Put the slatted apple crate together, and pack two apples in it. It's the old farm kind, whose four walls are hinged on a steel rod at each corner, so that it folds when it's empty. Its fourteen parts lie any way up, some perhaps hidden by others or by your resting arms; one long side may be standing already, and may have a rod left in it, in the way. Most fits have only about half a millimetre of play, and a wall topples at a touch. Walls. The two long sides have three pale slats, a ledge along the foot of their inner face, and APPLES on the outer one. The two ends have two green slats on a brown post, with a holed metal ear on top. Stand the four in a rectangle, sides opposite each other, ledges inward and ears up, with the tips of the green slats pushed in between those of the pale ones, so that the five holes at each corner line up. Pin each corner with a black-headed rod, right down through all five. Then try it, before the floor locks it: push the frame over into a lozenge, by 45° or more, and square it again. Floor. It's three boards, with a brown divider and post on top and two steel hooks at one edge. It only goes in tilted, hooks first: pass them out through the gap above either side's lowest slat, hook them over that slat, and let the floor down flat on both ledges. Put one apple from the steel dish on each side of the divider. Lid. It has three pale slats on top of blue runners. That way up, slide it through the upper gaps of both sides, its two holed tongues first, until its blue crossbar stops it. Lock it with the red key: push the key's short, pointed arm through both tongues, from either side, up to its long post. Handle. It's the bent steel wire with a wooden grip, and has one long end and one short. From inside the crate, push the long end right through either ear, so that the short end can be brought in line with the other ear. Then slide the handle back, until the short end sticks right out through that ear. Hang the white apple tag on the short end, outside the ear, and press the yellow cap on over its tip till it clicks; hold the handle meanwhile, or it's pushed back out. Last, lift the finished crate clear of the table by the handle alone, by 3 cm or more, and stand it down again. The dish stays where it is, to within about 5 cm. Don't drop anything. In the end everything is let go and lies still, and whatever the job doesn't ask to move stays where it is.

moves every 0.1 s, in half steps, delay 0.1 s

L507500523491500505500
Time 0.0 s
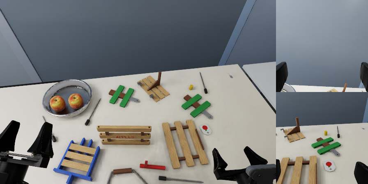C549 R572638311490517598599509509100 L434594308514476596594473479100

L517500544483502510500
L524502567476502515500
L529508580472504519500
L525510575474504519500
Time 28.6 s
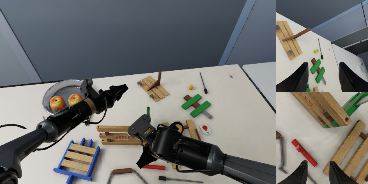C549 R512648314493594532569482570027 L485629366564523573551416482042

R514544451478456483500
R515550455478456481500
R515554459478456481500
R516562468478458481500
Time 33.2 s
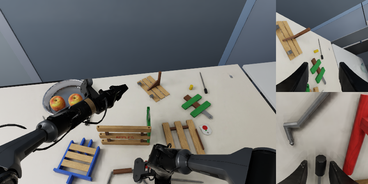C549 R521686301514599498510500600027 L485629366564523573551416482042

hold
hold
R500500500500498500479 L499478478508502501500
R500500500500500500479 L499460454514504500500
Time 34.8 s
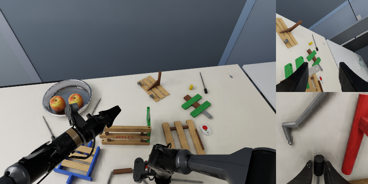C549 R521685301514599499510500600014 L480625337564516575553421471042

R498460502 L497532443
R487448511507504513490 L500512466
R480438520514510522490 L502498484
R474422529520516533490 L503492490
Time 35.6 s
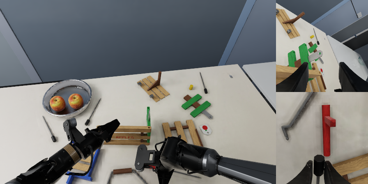C549 R518667306494599512521489597014 L479630329565516575552419472042

R484414551532518540490 L502498496
R486410553532516540490
R488410553532516540490
R491434539523510529490
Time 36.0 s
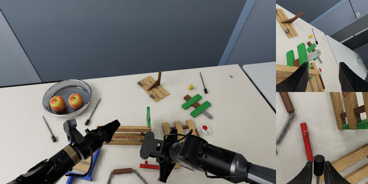C549 R516655313476593529533480592014 L479630328565515574551419471042

R493432540525510527490
R495424544527510529490
R496436538523510527490
R495428540525508529490
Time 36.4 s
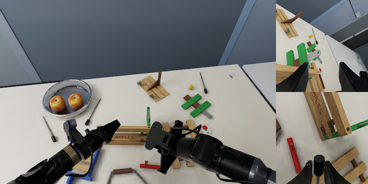C549 R515644320464583543543474586014 L479630328565515574551419471042

R497420542529508531490
R498430536525508527490
R496422538527506529490
R497416540529506531490
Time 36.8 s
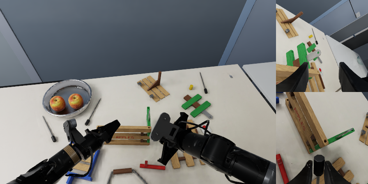C549 R515637324456573553550471582014 L479630328565515574551419471042

R496428532525506527490
R494420532527504531490
R494412536528504533490
R497424528523502527490
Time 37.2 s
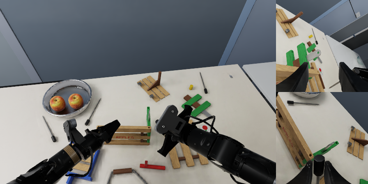C549 R515626330448557563557469576014 L479630328565515574551419471042

R491422525523500531490
R489424523522500533490
R490428519520500533490
R486434515516498534490
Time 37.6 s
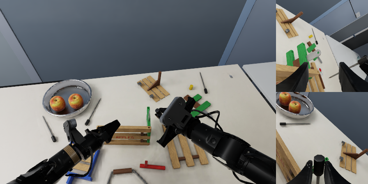C549 R513617334441542569563470572014 L479630328565515574551419471042

R485440510512496534490
R485446508510496533490
R487454507507496525490
R487464505503496525490
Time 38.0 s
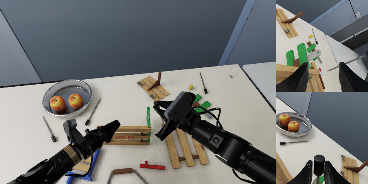C549 R511612336435531569566477572014 L479630328565515574551419471042

R485472504497496526490
R483476506495496530490
R485478504495496526490
R485480504493496525490
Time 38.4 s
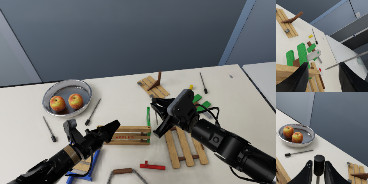C549 R509609337430523568567489573014 L479630328565515574551419471042

R484484502491494527490
R488486503493496521490
R492486501496498514490
R496486500501498506490
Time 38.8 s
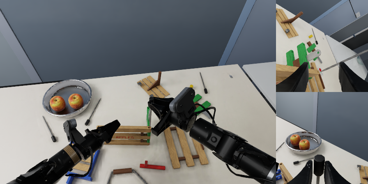C549 R507609337427519566567499575014 L479630328565515574551419471042

R498484502
R498486502
R500486502
R500486502
